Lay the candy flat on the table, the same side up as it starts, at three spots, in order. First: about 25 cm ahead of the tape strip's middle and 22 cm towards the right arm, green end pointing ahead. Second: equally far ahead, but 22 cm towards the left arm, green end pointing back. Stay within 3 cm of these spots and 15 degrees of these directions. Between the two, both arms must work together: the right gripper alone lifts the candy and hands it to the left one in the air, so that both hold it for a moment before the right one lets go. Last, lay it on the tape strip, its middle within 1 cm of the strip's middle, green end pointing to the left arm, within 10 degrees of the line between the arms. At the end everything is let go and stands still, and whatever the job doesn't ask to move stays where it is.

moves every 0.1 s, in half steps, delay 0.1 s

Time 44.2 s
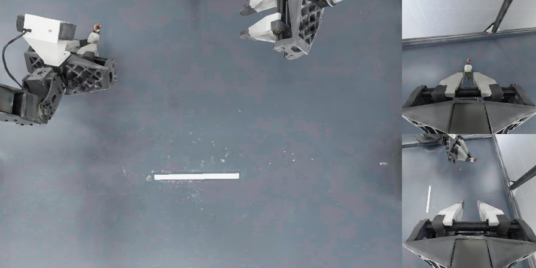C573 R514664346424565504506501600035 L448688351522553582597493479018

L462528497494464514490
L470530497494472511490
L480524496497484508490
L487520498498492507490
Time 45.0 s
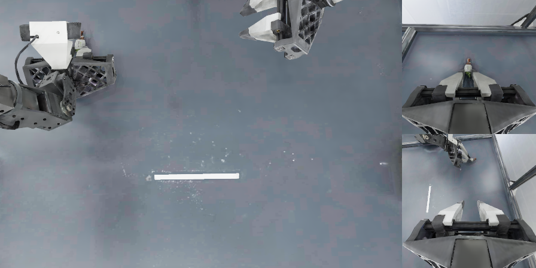C573 R514664346424565504506501600035 L441695351498558582600500503018

L496508498500502503527
L496506498500502503527
L496504498500502503519
L496506498
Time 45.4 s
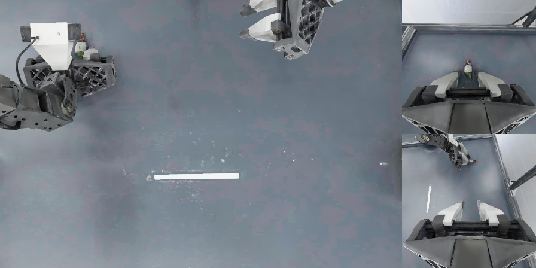C573 R514664346424565504506501600035 L441696351497558581600500503042

L496504498
L496506498
L496504498
L494502503
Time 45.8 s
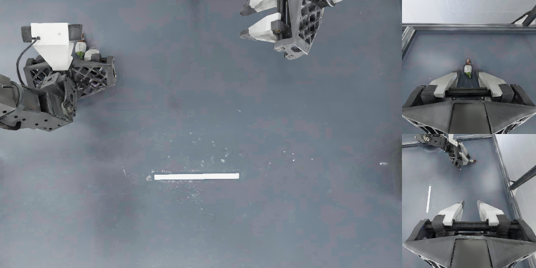C573 R514664346424565504506501600035 L441696351497558582600500503043

L497500506
L497500508501502501500
L494500511
L493500510
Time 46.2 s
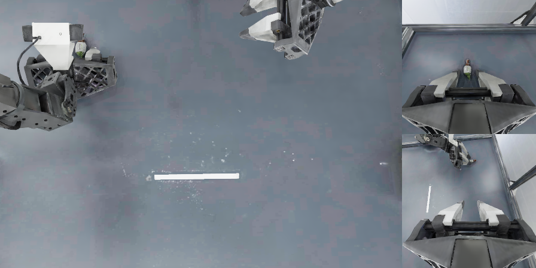C573 R514664346424565504506501600035 L441696351499557582600501501043

L493500507
L493500504
L494502503
L494502503
L493502501
L496500501
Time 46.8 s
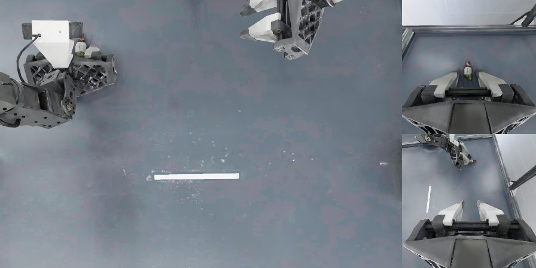C573 R514664346424565504506501600035 L441696352498557582600501501043

hold
hold
hold
L500500500500500500466
L500500500500502500466
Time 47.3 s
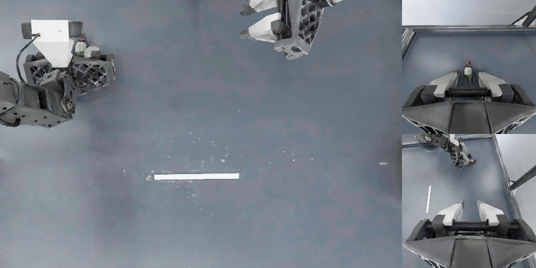C573 R514664346424565504506501600035 L441696352498557582600501502037

L500500500500500500479
L499500501500500500490
L500500500500500500490
L500500500500500500490
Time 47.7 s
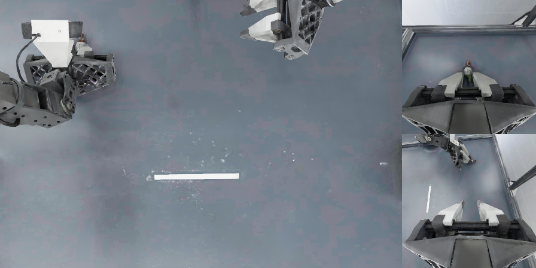C573 R514664346424565504506501600035 L441696352498557582600501501019

L499486501
L500474500
L500464500
L503460500
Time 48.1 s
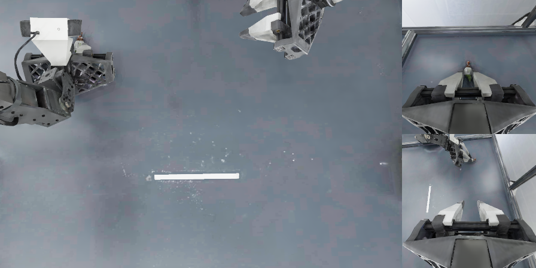C573 R514664346424565504506501600035 L441694352498558582600502501019

L501472499
L501484501
L503492500
L503494500
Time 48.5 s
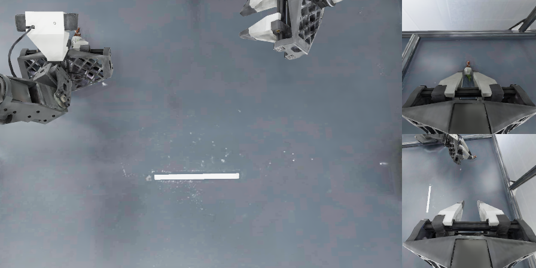C573 R514664346424565504506501600035 L440690352498558582600501502019

L503494500
L503494500
L503496500
hold
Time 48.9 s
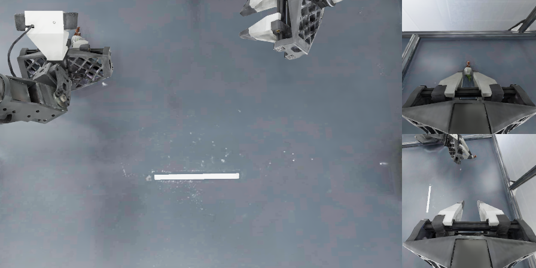C573 R514664346424565504506501600035 L441690352498557582600501502019

hold
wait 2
L506498495501506499490
L510496490501510499490
L522494477501522499490
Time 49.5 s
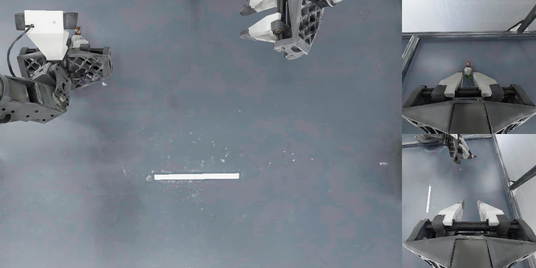C573 R514664346424565504506501600035 L441689352499557582600501500019

L534492466503532497490
L544490454503542497490
L549490449503548497490
L553490445503550497490
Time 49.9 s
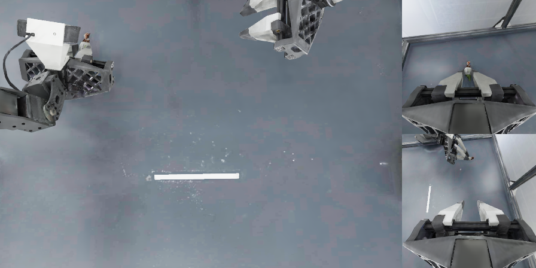C573 R514664346424565504506501600035 L446688347515556582598500481019

L553494443502548496490
L556496440500548497490
L557498438500550497490
L558500436500550497490
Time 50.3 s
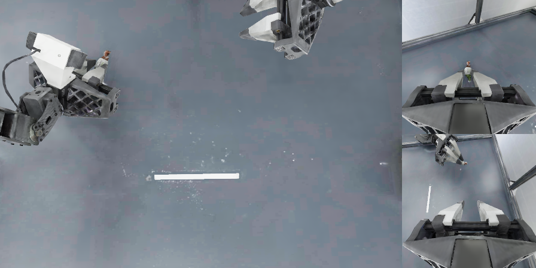C573 R514664346424565504506501600035 L454687338539555574589499454019

L559500434499550499490
L559502431499550499490
L559502429499548499490
L559504429499548499490
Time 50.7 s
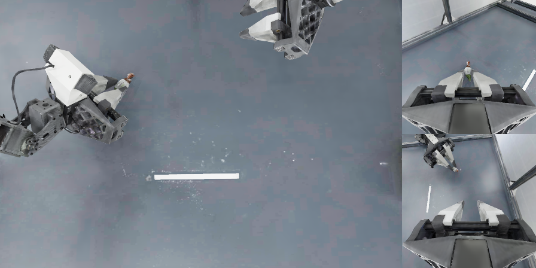C573 R514664346424565504506501600035 L464686328559554560572497431019

L561506427499550501490
L543506449499534501490
L547506451500532500490
L556508443499536499490
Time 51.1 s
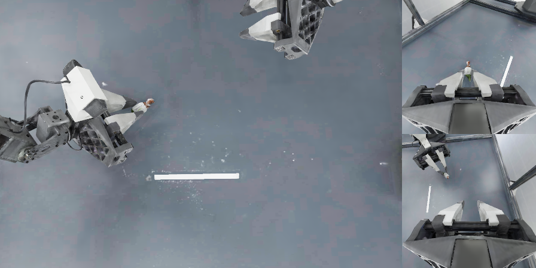C573 R514664346424565504506501600035 L472686318572555543553497415019

L548506452499530501490
L550508451499532501490
L557510441501536501490
L547510451501530501490
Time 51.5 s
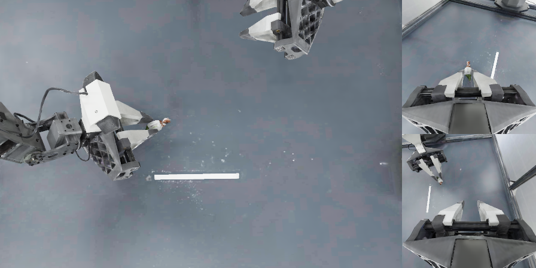C573 R514664346424565504506501600035 L479687310578555529536497407019

L549510447501530501490
L550512451501530501490
L550510451501530501490
L544512456501526501490
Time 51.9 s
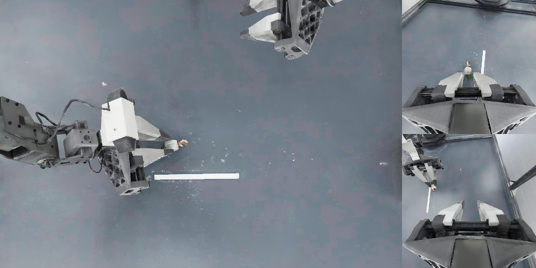C573 R514664346424565504506501600035 L486689302581556515519498402019

L537512463501522501490
L534510466501518501490
L528508471501516501490
L526506476500512500490
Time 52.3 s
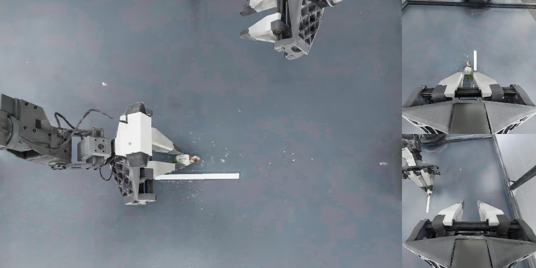C573 R514664346424565504506501600035 L490690296582557505506500400019

L522506480500510500490
L522506482500508500490
L523504481500508500490
L522506480500508500490
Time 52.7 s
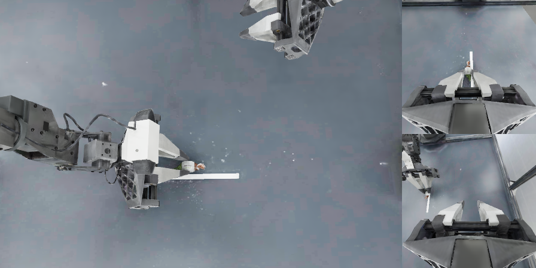C573 R514664346424565504506501600035 L492691294581558501501501400019

L520504484499508499490
L516502488
L514500492
L512500495
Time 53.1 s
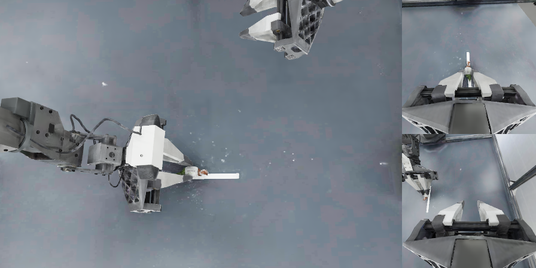C573 R514664346424565504506501600035 L493692292581558498497501400019

L513498496
L513498496
L509502497
L506500497
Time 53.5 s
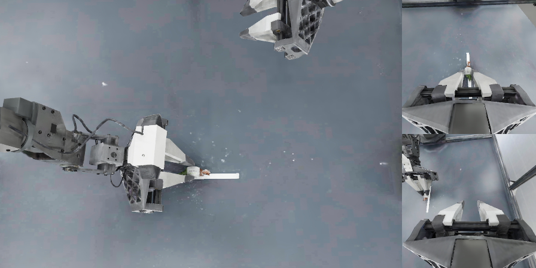C573 R514664346424565504506501600035 L494692292581558498497501400019

L504498496
hold
hold
hold
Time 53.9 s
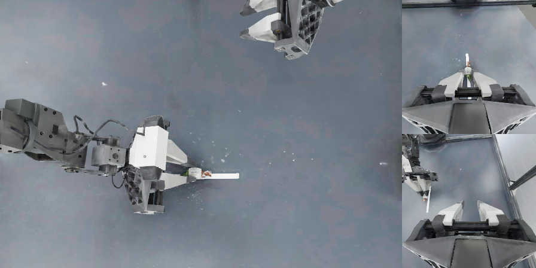C573 R514664346424565504506501600035 L495692291582558498496501400019

hold
L500502500
L500504500
L501510501
L503512500
L503516500500498500490
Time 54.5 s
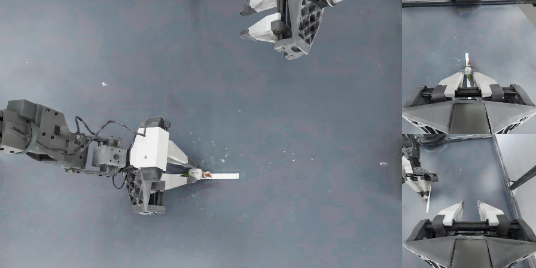C573 R514664346424565504506501600035 L495693291582558497496501400019

L501516501
L501510499
L500508500
L499504501
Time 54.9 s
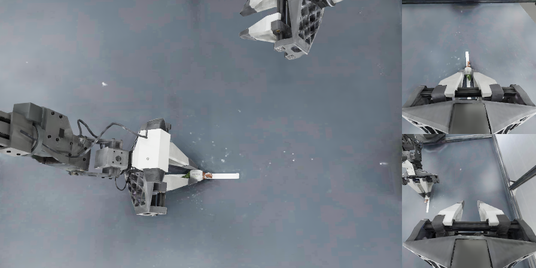C573 R514664346424565504506501600035 L495695291582558498498500400019

hold
hold
hold
hold
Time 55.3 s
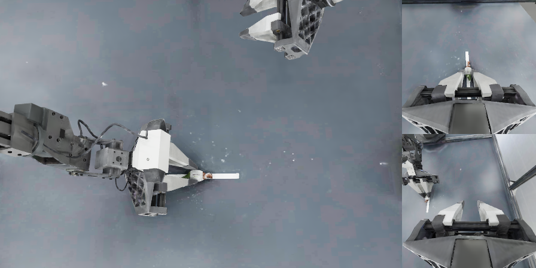C573 R514664346424565504506501600035 L495696291582558498497500400019

L499502501500500500525
L500502500500500500525
L499502501500498500518
hold
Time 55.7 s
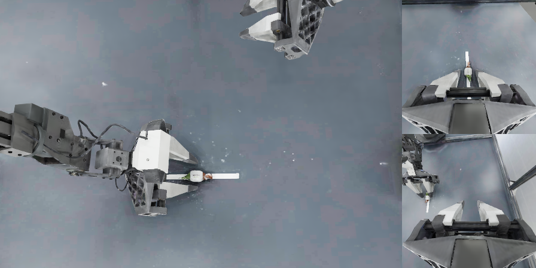C573 R514664346424565504506501600035 L496696291582557498497500400042

hold
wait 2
L492488500
L485476498
L465448497
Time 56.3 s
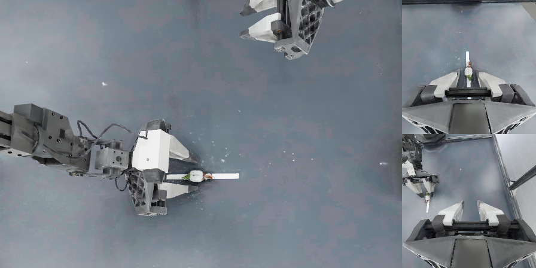C573 R514664346424565504506501600035 L495695291582557499498501400044

L449424498499500501500
L438414498
L431414502
L440436503
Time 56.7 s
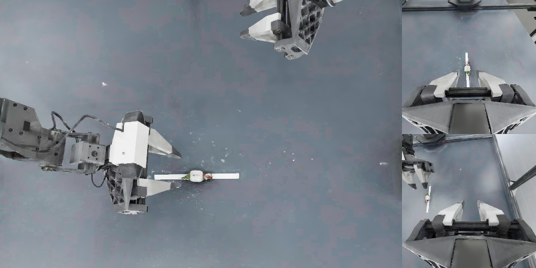C573 R514664346424565504506501600035 L487683290582558498497500400044

L456458505501498499500
L474480508
L486494505
L491498505
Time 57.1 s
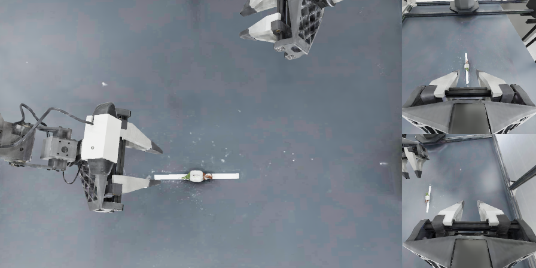C573 R514664346424565504506501600035 L482676290582557498497501400044

L493500507
L494500505
L494502505
L495502507
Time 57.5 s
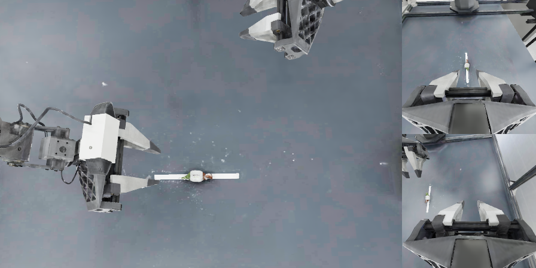C573 R514664346424565504506501600035 L481676290582557498497501400044

L497502506
hold
hold
hold
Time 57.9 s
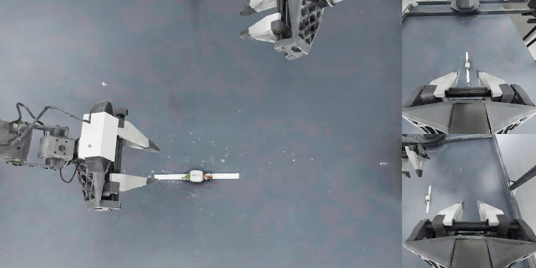C573 R514664346424565504506501600035 L481676291582557499498501400044

hold
hold
hold
hold
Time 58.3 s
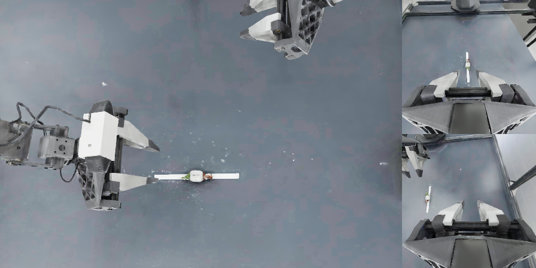C573 R514664346424565504506501600035 L481676291582557499498501400044

hold
hold
hold
hold
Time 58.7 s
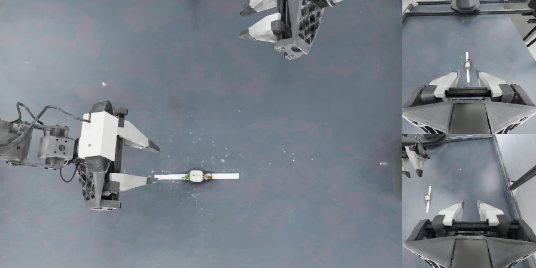C573 R514664346424565504506501600035 L481676291582557499498501400044

hold
hold
hold
hold
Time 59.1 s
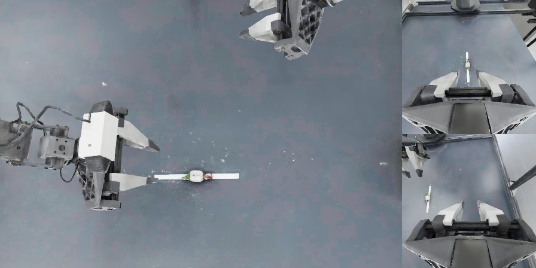C573 R514664346424565504506501600035 L481676291582557499498501400044

done
